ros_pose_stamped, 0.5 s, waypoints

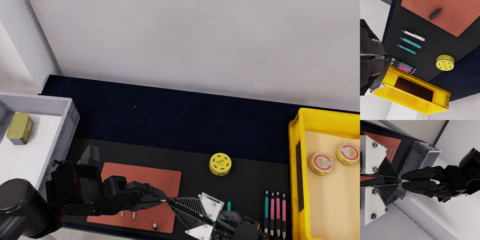R 439 40 196, 33 94 -11, 80 -21 57, 12. L 436 78 215, 28 -71 -64, 43 -51 75, 9. Camera 167 -16 1001, 54 9 -83, 16 -99 0
right_pose: {position: {x: 0.4388, y: 0.0399, z: 0.1956}, orientation: {x: -0.451, y: -0.595, z: -0.633, w: 0.205}}
right_gripper: {position: 0.0119}
left_pose: {position: {x: 0.4361, y: 0.0782, z: 0.2146}, orientation: {x: 0.867, y: 0.262, z: 0.035, w: 0.421}}
left_gripper: {position: 0.0091}

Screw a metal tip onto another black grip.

right_pose: {position: {x: 0.4382, y: 0.0413, z: 0.1965}, orientation: {x: -0.447, y: -0.595, z: -0.635, w: 0.208}}
right_gripper: {position: 0.0000}
left_pose: {position: {x: 0.4349, y: 0.0795, z: 0.2142}, orientation: {x: 0.905, y: -0.061, z: 0.181, w: 0.381}}
left_gripper: {position: 0.0000}
